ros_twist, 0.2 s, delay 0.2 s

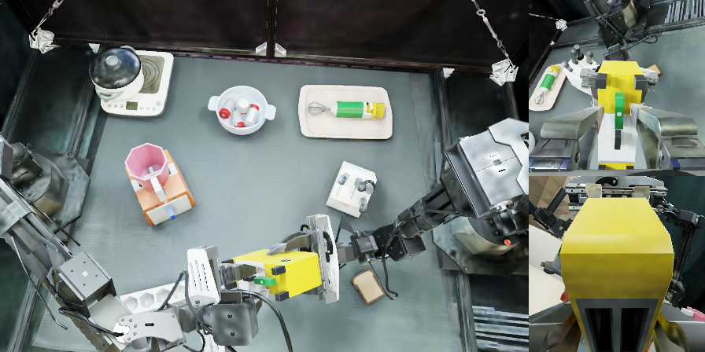R -152 -43 168, -33 91 25, 89 21 42, 48. L -186 -22 236, 43 -73 -53, -89 -24 -40, 26. Camera -305 -25 877, 41 1 -91, 7 -100 2

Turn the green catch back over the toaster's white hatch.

right_twist: {linear: {x: -0.030, y: 0.009, z: -0.026}, angular: {x: -0.22, y: -0.19, z: 0.02}}
right_gripper: {position: 0.004}
left_twist: {linear: {x: -0.007, y: 0.036, z: 0.004}, angular: {x: 0.02, y: -0.03, z: 0.02}}
left_gripper: {position: 0.026}
